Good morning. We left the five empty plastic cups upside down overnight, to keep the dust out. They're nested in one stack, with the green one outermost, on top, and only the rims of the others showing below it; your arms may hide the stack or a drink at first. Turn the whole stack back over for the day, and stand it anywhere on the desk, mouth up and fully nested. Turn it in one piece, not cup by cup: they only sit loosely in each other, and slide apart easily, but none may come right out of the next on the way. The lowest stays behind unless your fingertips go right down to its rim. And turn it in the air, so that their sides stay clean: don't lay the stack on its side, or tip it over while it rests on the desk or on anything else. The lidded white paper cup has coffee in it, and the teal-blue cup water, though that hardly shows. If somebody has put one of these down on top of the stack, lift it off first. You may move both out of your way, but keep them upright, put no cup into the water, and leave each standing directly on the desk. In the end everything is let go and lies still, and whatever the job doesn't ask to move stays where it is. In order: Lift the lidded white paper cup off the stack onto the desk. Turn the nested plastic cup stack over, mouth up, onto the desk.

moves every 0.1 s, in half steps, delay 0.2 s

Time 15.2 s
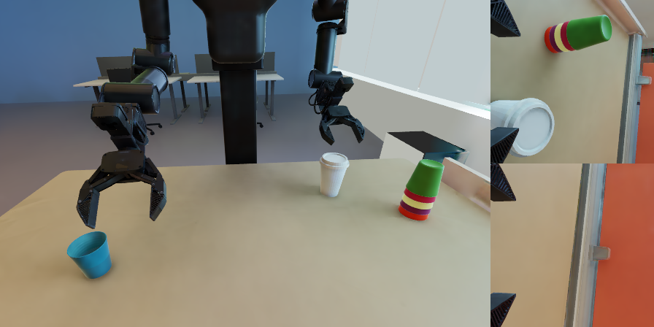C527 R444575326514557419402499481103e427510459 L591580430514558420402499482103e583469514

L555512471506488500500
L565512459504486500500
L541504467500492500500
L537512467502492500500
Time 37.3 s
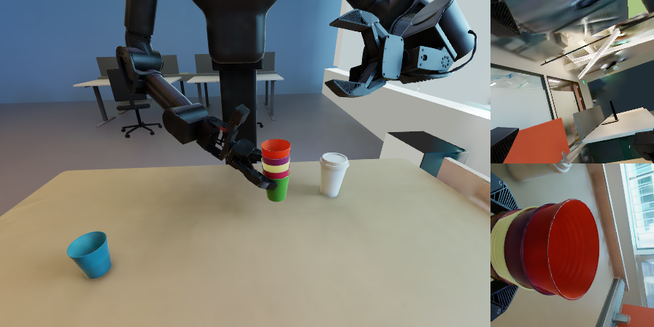C527 R527586386581545462455505411075e419508454 L536502367405483473494594465103e612483455

R502542500496504504490
R502526498
R504520500
R502518496
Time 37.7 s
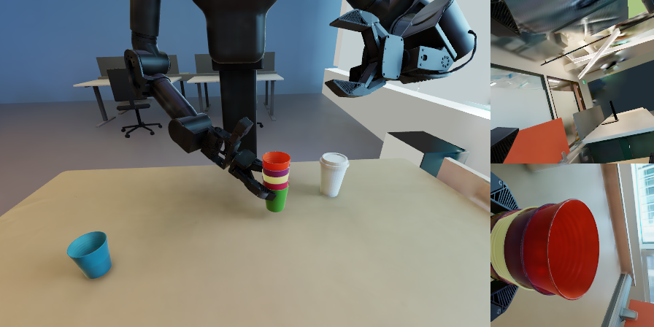C527 R526595387578547458452501412075e425510453 L536502367405483473494594465103e612483455

R502518496
R502516498
R504514498e506502478
R502508498e498500478
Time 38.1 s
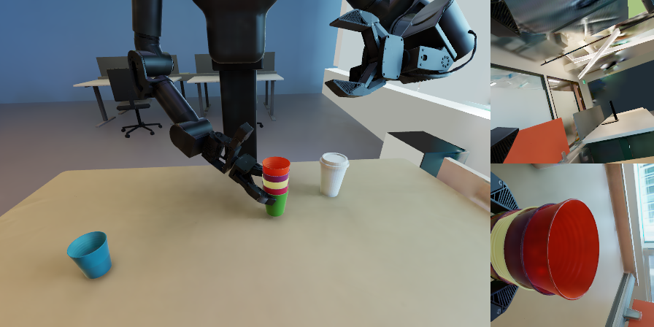C527 R526599387578547458452500412075e428511451 L536502367405483473494594465103e612483455

R502508498
R500512498
R502510498
R504502496
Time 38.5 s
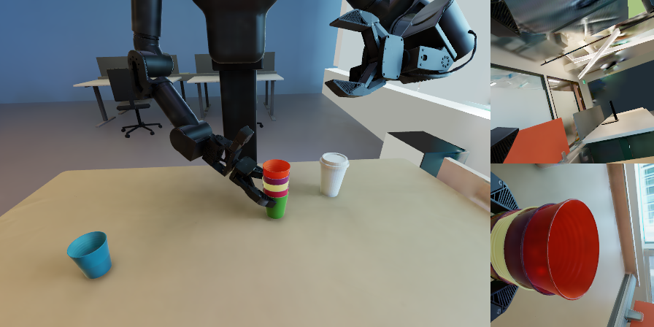C527 R526602387578547458452500412075e429511448 L536502367405483473494594465103e612483455

hold
hold
hold
R500502500500500502529
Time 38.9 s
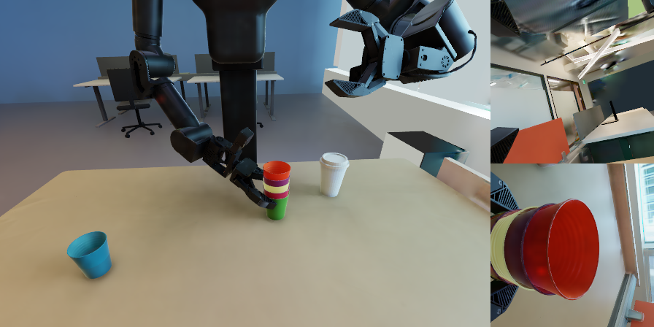C527 R527602387578546458452500412075e430511447 L536502367405483473494594465103e612483455

R498502500500500502529
R500498500500500500524
R498500502500500500511
hold
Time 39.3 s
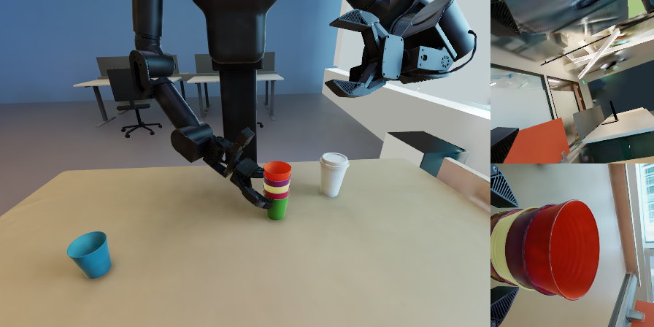C527 R527602387577547458452500412097e430511447 L536502367405483473494594465103e612483455

hold
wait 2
R488492508
R478482514
R453462525
